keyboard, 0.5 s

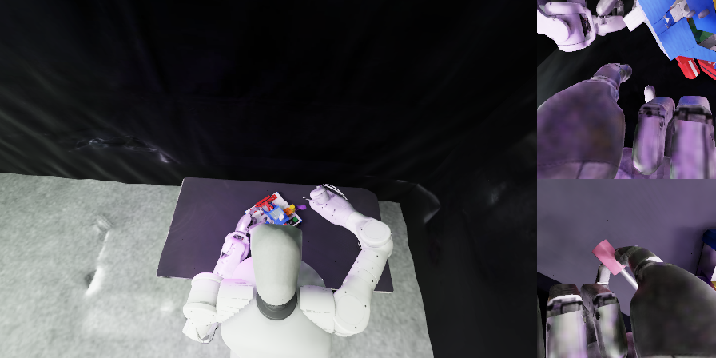R 325 1236 619, 31 94 -13, -28 -4 -96, 16, tips -36 -83 196, -34 -105 195, -18 -75 99, 1 -78 91, 19 -87 80. L 5 1162 518, 87 24 42, -46 16 87, 30, tips -44 77 197, -42 115 198, -17 75 101, 3 76 93, 21 82 84. Camera 1324, 2 85 53, 100 -2 0

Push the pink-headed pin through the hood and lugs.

R> a13 r18 s7 k1 e10 j8 x6 L> a20 r2 w8 k3 q6 l10 z2
